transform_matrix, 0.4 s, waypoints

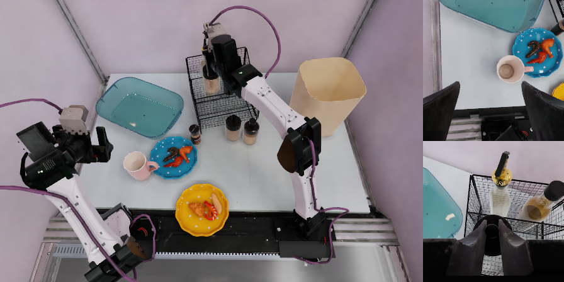R 510 15 307, 87 36 -33, 38 -92 -1, 15. L 186 354 290, 81 -7 -58, -8 -100 1, 86. Camera -198 -23 943, 52 4 -86, 1 -100 -4
right matrix: 0.311 0.381 0.871 0.510 0.116 -0.925 0.363 0.015 0.943 -0.012 -0.332 0.307; gripper: 0.015
left matrix: 0.577 -0.077 0.813 0.186 -0.040 -0.997 -0.066 0.354 0.816 0.005 -0.578 0.290; gripper: 0.086

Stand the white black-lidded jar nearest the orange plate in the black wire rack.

right matrix: 0.340 0.390 0.856 0.533 0.143 -0.921 0.363 0.019 0.930 -0.001 -0.369 0.288; gripper: 0.000
left matrix: 0.577 -0.078 0.813 0.186 -0.040 -0.997 -0.067 0.354 0.816 0.006 -0.578 0.290
